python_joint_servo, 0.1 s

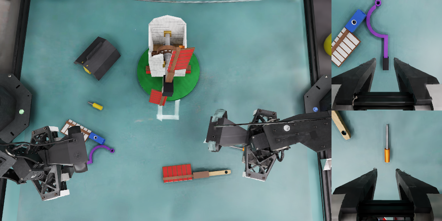R joints 18 0 39 4 57 29, -100 -212 64, -2 -7 -100, 98 -22 0, 27. L joints -38 -14 49 14 44 -62, -139 232 78, 3 -24 -97, -96 -26 4, 26. Camera -165 -11 786, 22 2 -98, 1 -100 -2
right.servo_j([0.311, -0.003, 0.676, 0.077, 0.990, 0.498])
right.gripper.move(0.027)
left.servo_j([-0.656, -0.239, 0.854, 0.242, 0.774, -1.090])
left.gripper.move(0.026)

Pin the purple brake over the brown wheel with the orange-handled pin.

left.servo_j([-0.695, -0.225, 0.883, 0.280, 0.757, -1.140])
left.gripper.move(0.025)
